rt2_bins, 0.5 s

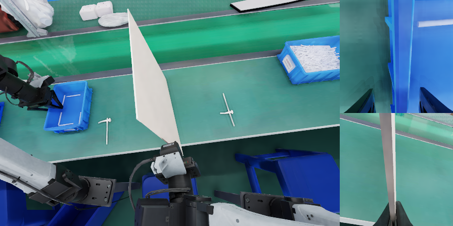R 144 10 113, 92 19 -35, 28 -92 25, 3. L 281 507 29, 0 -16 -99, 20 -97 15, 44. Camera 49 -4 556, 41 8 -91, 9 -100 -5

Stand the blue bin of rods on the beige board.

0 132 106 124 54 117 136 255 128 128 128 128 128 128 139
